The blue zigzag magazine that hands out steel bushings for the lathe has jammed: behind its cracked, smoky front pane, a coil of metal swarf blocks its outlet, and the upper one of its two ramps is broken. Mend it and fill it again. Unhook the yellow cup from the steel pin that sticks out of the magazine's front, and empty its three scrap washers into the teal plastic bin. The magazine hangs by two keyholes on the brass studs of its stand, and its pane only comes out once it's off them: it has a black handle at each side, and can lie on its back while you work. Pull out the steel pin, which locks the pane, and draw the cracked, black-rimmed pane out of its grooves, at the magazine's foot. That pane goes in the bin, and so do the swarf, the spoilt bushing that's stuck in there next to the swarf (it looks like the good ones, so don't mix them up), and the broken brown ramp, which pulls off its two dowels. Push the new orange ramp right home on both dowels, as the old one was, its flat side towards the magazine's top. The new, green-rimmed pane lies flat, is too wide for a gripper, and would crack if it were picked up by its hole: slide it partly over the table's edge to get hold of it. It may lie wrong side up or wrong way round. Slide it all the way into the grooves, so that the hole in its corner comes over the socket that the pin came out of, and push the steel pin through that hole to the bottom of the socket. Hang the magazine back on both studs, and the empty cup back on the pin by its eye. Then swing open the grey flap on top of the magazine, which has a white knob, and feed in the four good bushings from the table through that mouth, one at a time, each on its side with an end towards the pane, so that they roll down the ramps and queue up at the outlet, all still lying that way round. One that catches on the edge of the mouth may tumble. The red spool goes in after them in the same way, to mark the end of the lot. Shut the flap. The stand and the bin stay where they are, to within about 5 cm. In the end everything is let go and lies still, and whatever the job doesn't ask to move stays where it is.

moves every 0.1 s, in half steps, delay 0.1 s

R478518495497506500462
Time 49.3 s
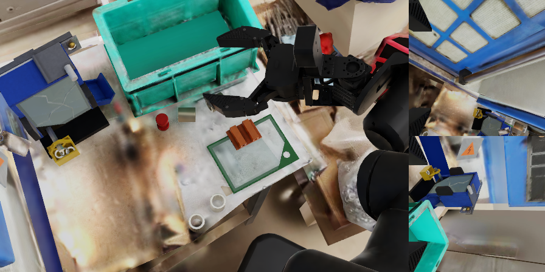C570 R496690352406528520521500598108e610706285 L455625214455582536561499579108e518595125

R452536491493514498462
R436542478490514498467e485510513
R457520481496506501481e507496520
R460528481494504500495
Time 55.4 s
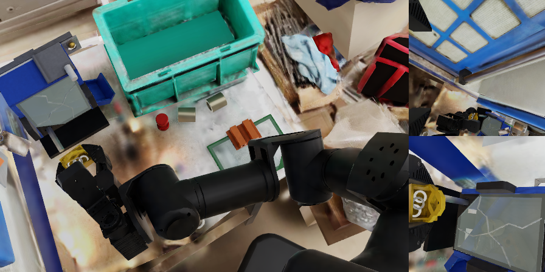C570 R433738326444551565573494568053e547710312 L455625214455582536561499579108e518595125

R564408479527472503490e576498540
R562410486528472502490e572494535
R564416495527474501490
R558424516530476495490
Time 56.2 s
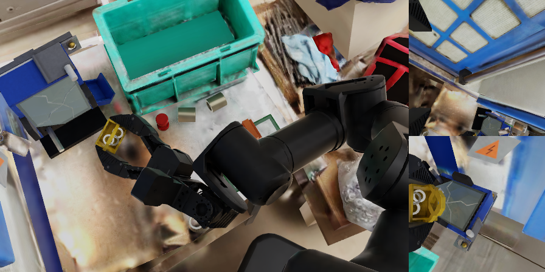C570 R456706332423529557543457579053e573698335 L455625214455582536561499579108e518595125

R522480547521494490490
R521484558522492489490
R521484561522494489490
R518490561522498489490e530452529
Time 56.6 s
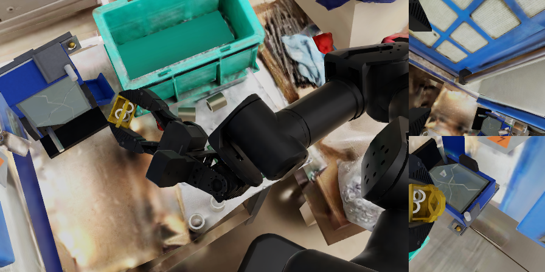C570 R459704341422526557537445575053e579689344 L455625214455582536561499579108e518595125

R515494566522498489490e528452526
R516498574522498486490
R515500576522498486490
R513502576522498486490
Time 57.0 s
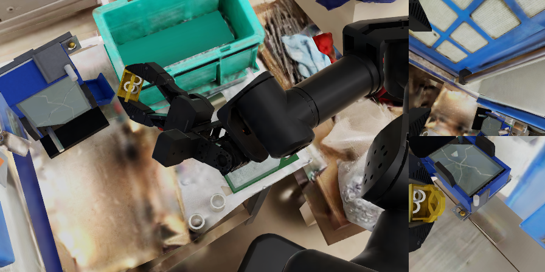C570 R462703354423524559529431566053e584678349 L455625214455582536561499579108e518595125

R513504576522500486490
R509504548513500491490
R508502546513500491490
R510502560519498489490
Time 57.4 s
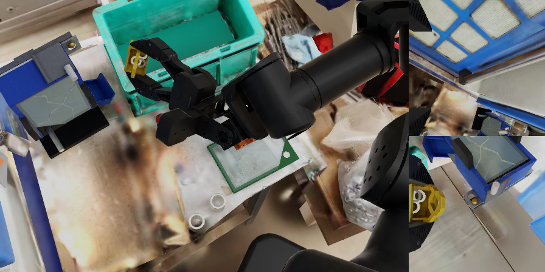C570 R464703367425523562523421557053e588668353 L455625214455582536561499579108e518595125

R510502570521498487490
R508504549513500491490
R507502539510500494490
R506502537510498494490
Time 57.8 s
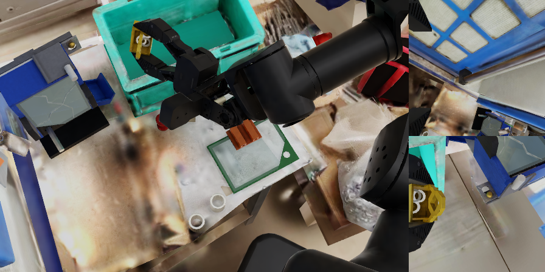C570 R466704378426521563516414547053e589662354 L455625214455582536561499579108e518595125

R508502538510500494490
R506504529508500493490e504498499
R503502521506500495490
R504502520506500498490
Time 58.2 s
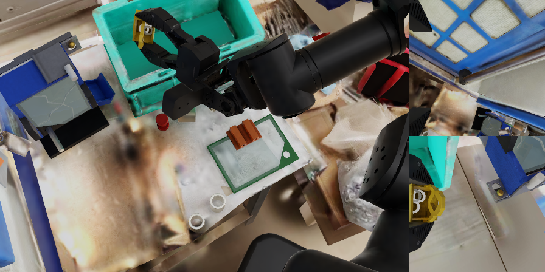C570 R467704384426520564512410542053e590660355 L455625214455582536561499579108e518595125

R503504516506500498490
R505504515505500496490
R503504513
R502500514503500497490
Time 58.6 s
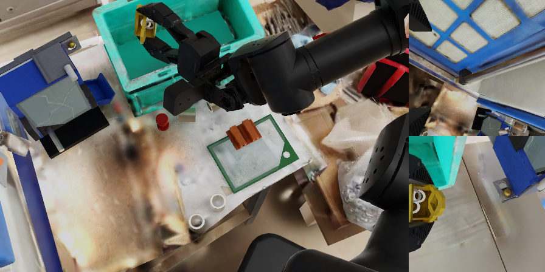C570 R467704387426519565511409539053e591660355 L455625214455582536561499579108e518595125

R502500511505500496490
R502500506532492473490
R501500502556486452490
R499500493538490467490
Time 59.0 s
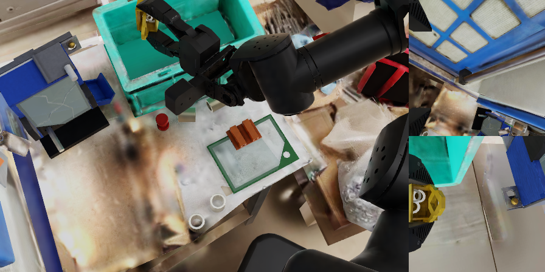C570 R468704390426519565496403523053e590659355 L455625214455582536561499579108e518595125

R498502491532490470490
R499498498530492474490
R500502497535492470490
R502502499532492470490
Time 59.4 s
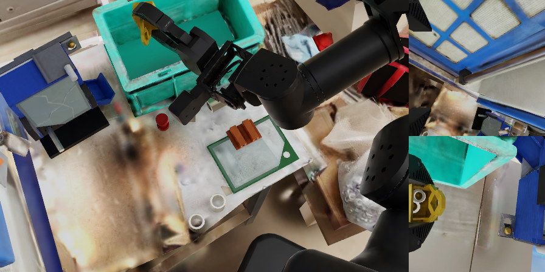C570 R467704389426518565470405493053e589661355 L455625214455582536561499579108e518595125

R503506500538490465490
R501502502533492471490
R503504503544490462490
R501500502561486445490
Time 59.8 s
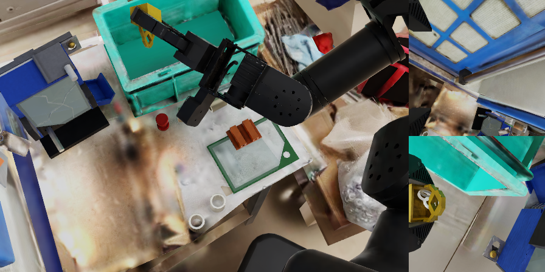C570 R467704388426519564450421465053e589659355 L455625214455582536561499579108e518595125

R507502508569486439490
R505498509570484440490
R502496509570482440490
R502494509570484440490
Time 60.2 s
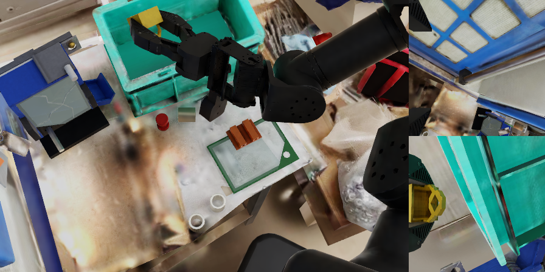C570 R467706388426520564432478430053e591654356 L455625214455582536561499579108e518595125

R499488508570484443490
R495488504539490469490
R496488501510498494490
R499494498
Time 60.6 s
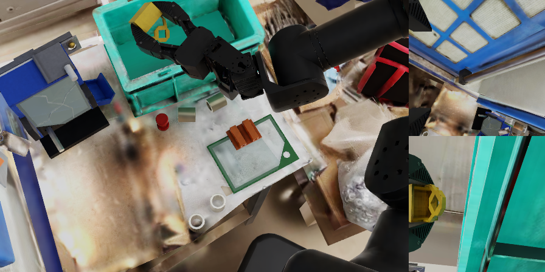C570 R468705389427519565437517424053e592650356 L455625214455582536561499579108e518595125

R497496497
R497496497
R497496497
R497496497
R497496497
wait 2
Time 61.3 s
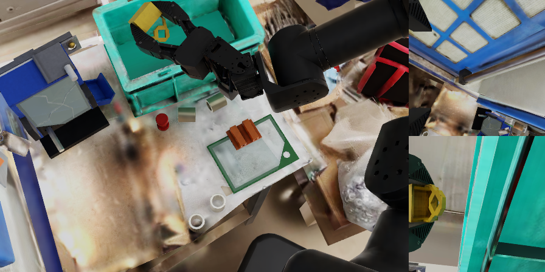C570 R467704389427519565437517424052e592651356 L455625214455582536561499579108e518595125

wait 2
R500500500470506526490
R500500500442514552490
R508512503432518559490
R507516502430518557490
R506514500430518557490
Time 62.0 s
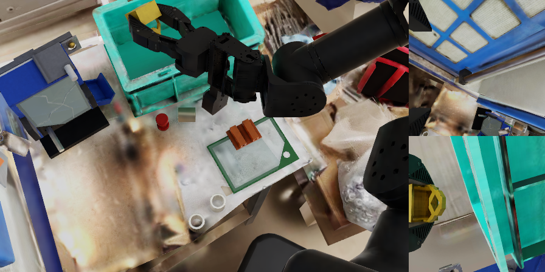C570 R467702389426518565434463435052e591654356 L455625214455582536561499579108e518595125

R503510495432516559490
R503506495432518559490
R502504496436516555490
R499502496462510535490
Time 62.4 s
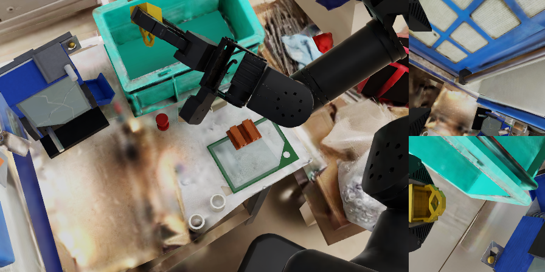C570 R467704389426519565459411479052e589660355 L455625214455582536561499579108e518595125

R500498500465510533490
R502502499467508529490
R500496497461510534490
R503498500468508527490e512506495
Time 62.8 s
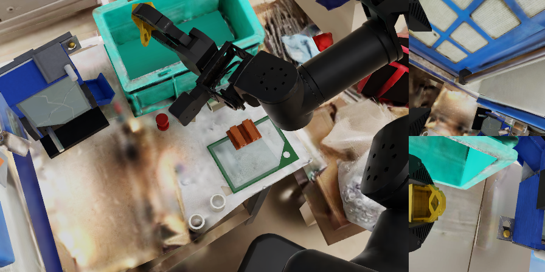C570 R467705389426519565480402507052e589661355 L455625214455582536561499579108e518595125

R503494503457512539490e516508494
R504504502438516553490
R499502480446518541490
R492500457464514523490
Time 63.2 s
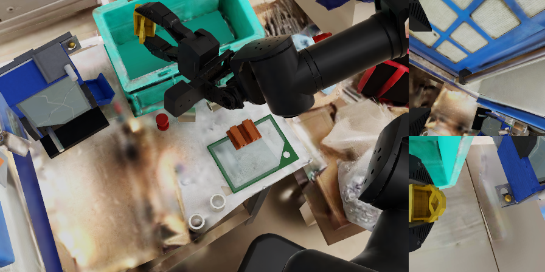C570 R467704388426519565508407537052e591663354 L455625214455582536561499579108e518595125

R481504429466508519490
R481498432467508517490
R481498435467510517490
R480498433466510519490
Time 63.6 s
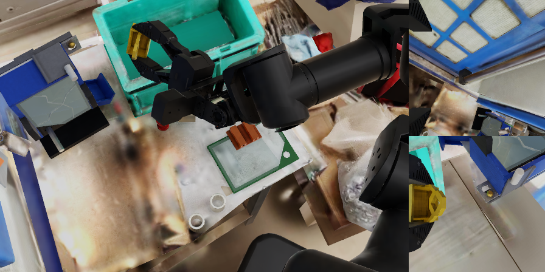C570 R464705375428526565523421557052e589676349 L455625214455582536561499579108e518595125

R476504431466510519490
R474510433467512517490e453600435
R469520437468514515490e443598425
R468526438468514515490
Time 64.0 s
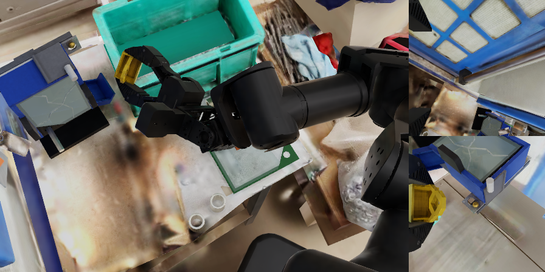C570 R460707361430533564537440571052e581693339 L455625214455582536561499579108e518595125

R477520461479510510490
R476530463481510506490
R471540457478514505490
R471538454478510505490
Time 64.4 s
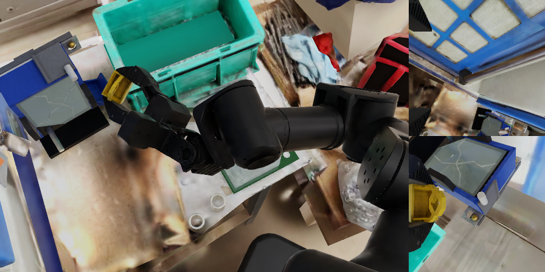C570 R453713352434539565549458576052e571706325 L455625214455582536561499579108e518595125

R471540459481512506490
R467546462480516507490
R465550456480514504490
R466550461481514503490
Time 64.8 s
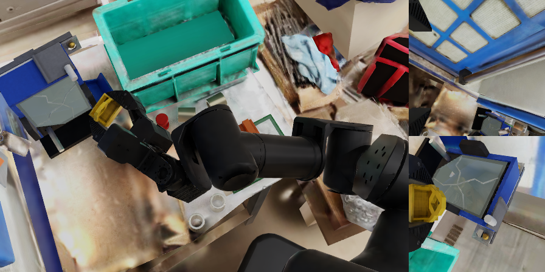C570 R447721344439545565559471575052e562713313 L455625214455582536561499579108e518595125

R463554460480514504490
R462558459480516504490
R478536474490510501490
R477536473490508501490e475496495
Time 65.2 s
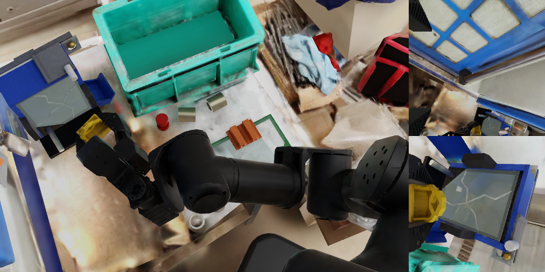C570 R441730337444551565567481572052e554715303 L455625214455582536561499579108e518595125

R468546472484514503490e466494495
R462560464483514502490
R475538474490508501490
R477538473490510501490
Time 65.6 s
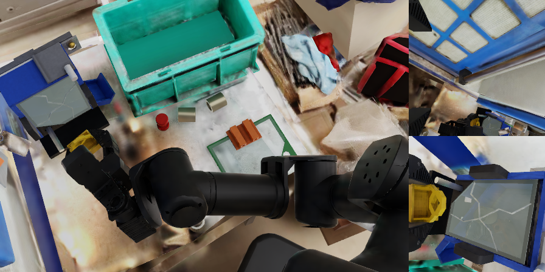C570 R435737332448555565573489568052e549714300 L455625214455582536561499579108e518595125

R470546471484514503490e461490488
R469552464483514502490e459488495
R476536478490510501490
R477530485493506501490
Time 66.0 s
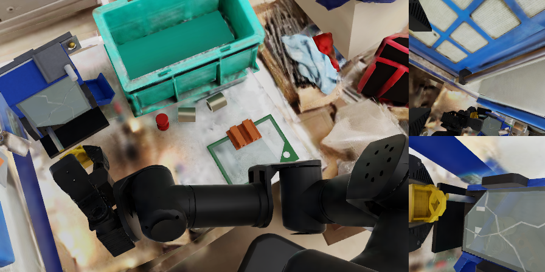C570 R430745327453561564579498561052e543713297 L455625214455582536561499579108e518595125

R482530494494504500490
R486528499496504498490e480488520
R489522499497504500490e482486528
R490514503
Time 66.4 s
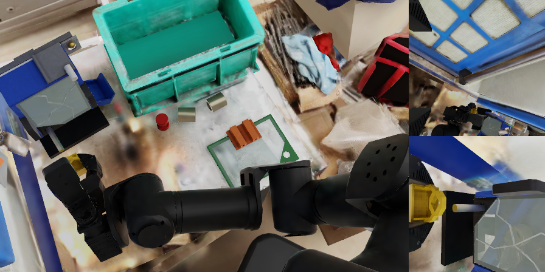C570 R426750326455563563582501558052e538711296 L455625214455582536561499579108e518595125

R494514502
R497514505
R497512505e492490528
R495512507e489488533
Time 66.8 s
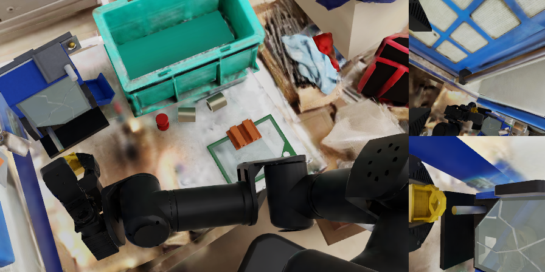C570 R424753326455564562582502557052e536710299 L455625214455582536561499579108e518595125

R496510514
R500508506
R501506502
R501504502
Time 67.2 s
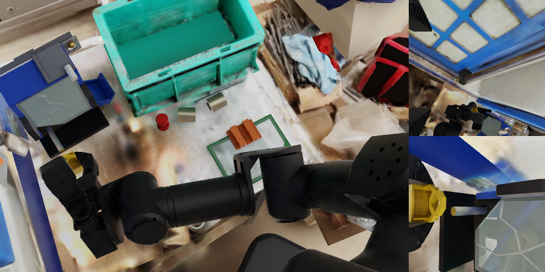C570 R423754328455563563582501558052e535709302 L455625214455582536561499579108e518595125

R501504502
R503504500
R503504500
R503504500
R503504500
R503504500
R502502499499500498518
R502502499499500498518
R501500502500500500516
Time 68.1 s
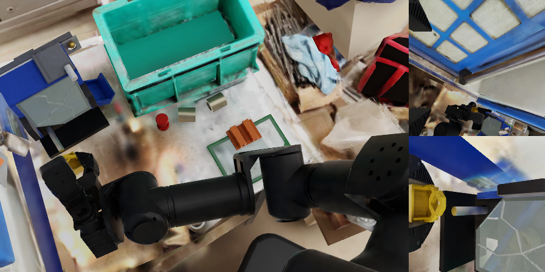C570 R424754328455563563582501558058e535709303 L455625214455582536561499579108e518595125

R501500502500500500508
hold
hold
hold
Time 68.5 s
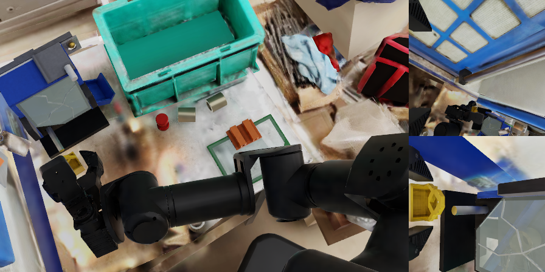C570 R424754328455563563582501558070e536709303 L455625214455582536561499579108e518595125

hold
R519472473
R538444446
R539434448505498509500
R537440466512496514500
R531458502520496517500
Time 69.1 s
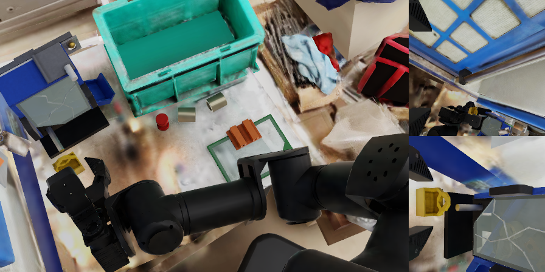C570 R430743320453560565582502558070e541711303 L455625214455582536561499579108e518595125

R519470526524494522500
R520478538525494520474
R520476536525496520474
R520474536528498521480
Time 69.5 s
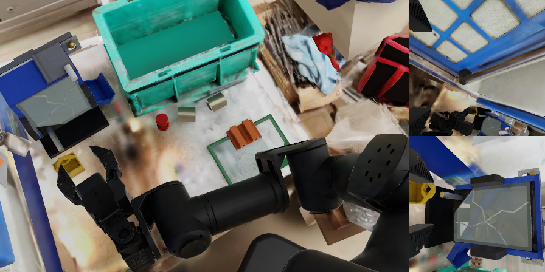C570 R434736326443540572579504561058e550712308 L455625214455582536561499579108e518595125

R521474537527498519493
R524476540527500516500
R526472543530504516500e531506500
R528472539530506516500e526508491
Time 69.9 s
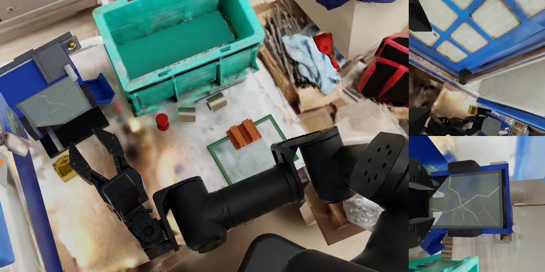C570 R439727335438511578579503562045e557712312 L455625214455582536561499579108e518595125

R532474541526510515500
R531468542529510515500
R532466544530512514500
R518484527516508507500e505504493
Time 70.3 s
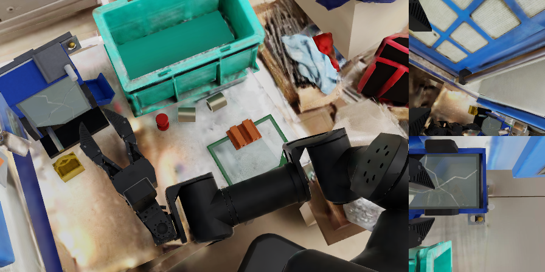C570 R445721343443490582582501557045e560713312 L455625214455582536561499579108e518595125

R504496507e504504489
hold
hold
hold
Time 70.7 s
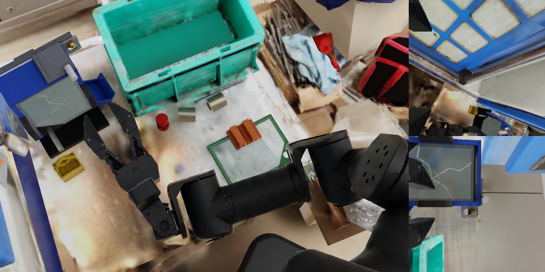C570 R446719345445486583583499555045e560713311 L455625214455582536561499579108e518595125

hold
R489496518
R476494534
R481492530
R482492526
R482494526
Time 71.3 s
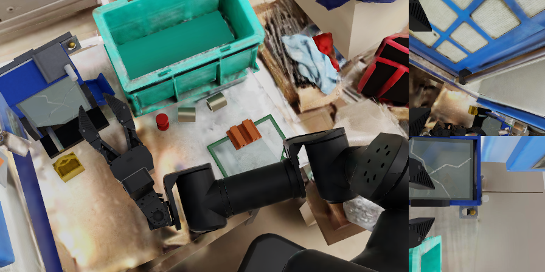C570 R443719350445486582583499555045e558712312 L455625214455582536561499579108e518595125

R482494528
R487496519e492500497
R492496509
R497500505
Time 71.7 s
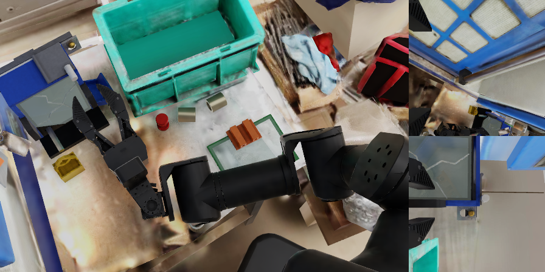C570 R440717354445485583583500555045e556712313 L455625214455582536561499579108e518595125

R498502504500500500460
R498502501500500500460
R497500500500500500465
R497500500500498500484
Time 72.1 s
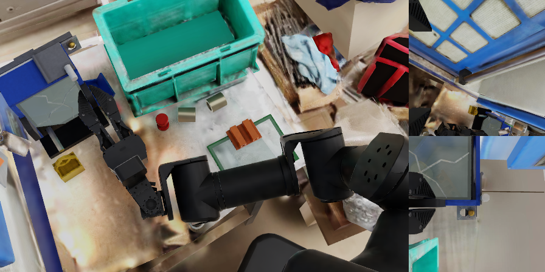C570 R440718354446486583583500555012e556712312 L455625214455582536561499579108e518595125

R498500501500500500489
R498500501500500500489
R498500501500500500489
R498492501
R498482501
R498476501
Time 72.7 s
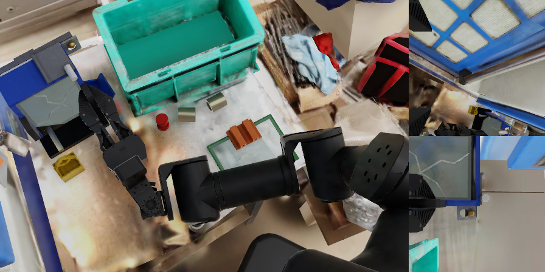C570 R440717354445486583583500555012e556712312 L455625214455582536561499579108e518595125

R498470501
R498472501
R497476503
R497478503502498506490
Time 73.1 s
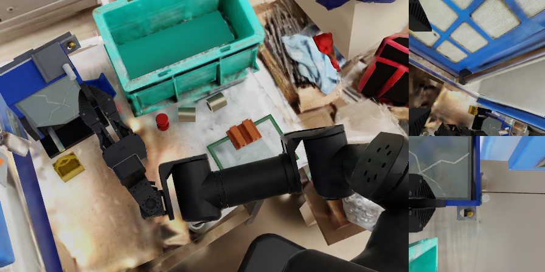C570 R440716354445488583583498555012e557712313 L455625214455582536561499579108e518595125

R497478503502498506490
R497478503
R497478503
R497478503
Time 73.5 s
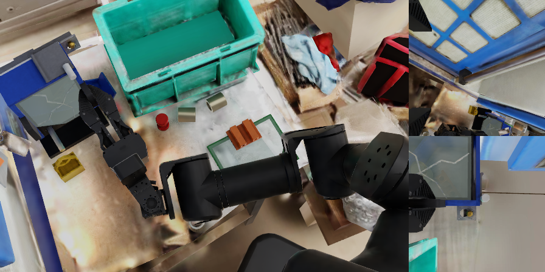C570 R440716354445487582583498556012e557712314 L455625214455582536561499579108e518595125

R497482500
R497486500
R499492498
R499494498
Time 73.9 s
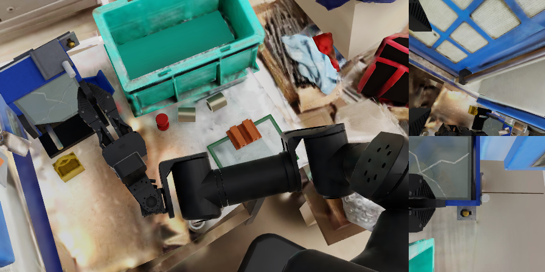C570 R440715354445486582583499556012e557712314 L455625214455582536561499579108e518595125

R499494498
R499494498
R499494498
R500496500
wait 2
